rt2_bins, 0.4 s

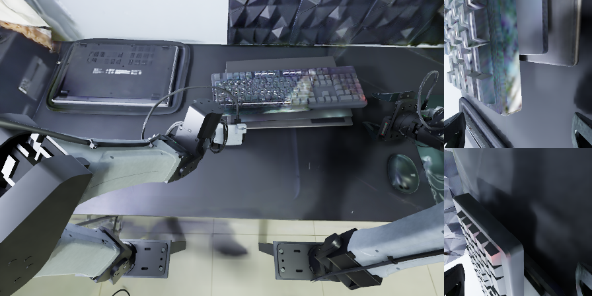R 386 -422 58, 76 28 -59, -60 -3 -80, 83. L 357 30 53, 77 -19 -61, -62 1 -78, 81. Camera 49 -1 571, 39 1 -92, 1 -100 0

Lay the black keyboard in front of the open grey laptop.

0 134 127 127 129 129 130 41 128 127 127 129 128 128 46
